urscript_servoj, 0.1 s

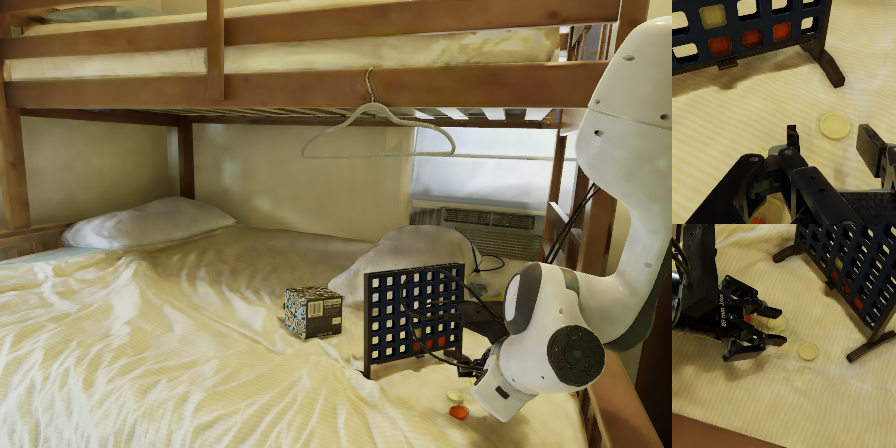R joints 2 22 -6 -142 -131 137 -15, 522 -134 140, 60 -56 -57, -66 -75 4, 48. Camera 189 596 572, 71 -68 -19, -69 -72 4
servoj([0.0311, 0.3870, -0.1025, -2.4720, -2.2927, 2.3843, -0.2700])
rq_move(116)

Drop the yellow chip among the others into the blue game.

servoj([-0.0118, 0.3737, -0.1199, -2.4801, -2.3871, 2.4336, -0.2489])
rq_move(118)
